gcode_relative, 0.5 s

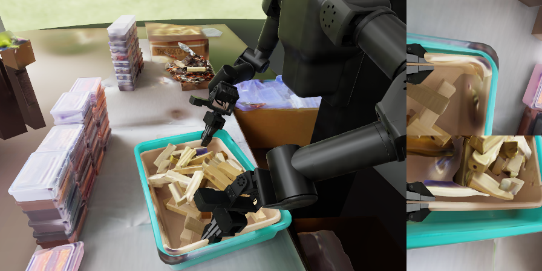R 352 -2 79, 44 24 -87, 24 -96 -15, 4. L 401 445 78, 53 1 -85, 23 -96 14, 4. Camera 468 883 688, -11 -83 -54, -99 13 0

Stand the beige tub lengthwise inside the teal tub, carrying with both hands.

T1 G91 G1 X1.7 Y0.8 Z2.4 A0.3 B-0.4 C-0.2 S14.1
T2 G91 G1 X2.6 Y0.8 Z3.0 A0.0 B-0.4 C0.1 S14.1
